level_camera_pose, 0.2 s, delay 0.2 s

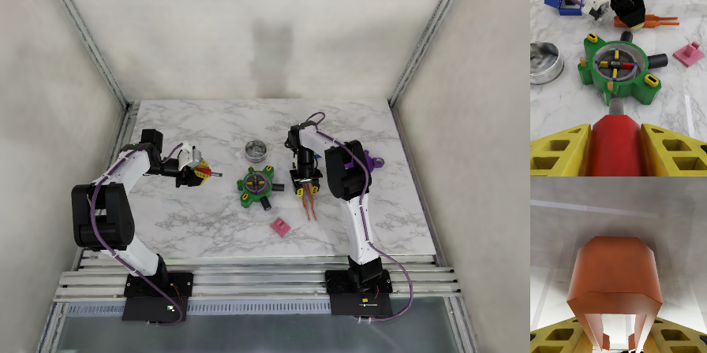R 157 929 475, 9 88 -47, 99 -1 16, 30. L -179 794 481, 87 48 13, 16 -1 -99, 30. Camera 943, 1 86 51, 100 -1 0
R539732369509588453599499516030 L455698370587548513516499401030

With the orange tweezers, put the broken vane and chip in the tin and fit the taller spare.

R539727365507587452599501517028 L455698370587548513516499401000
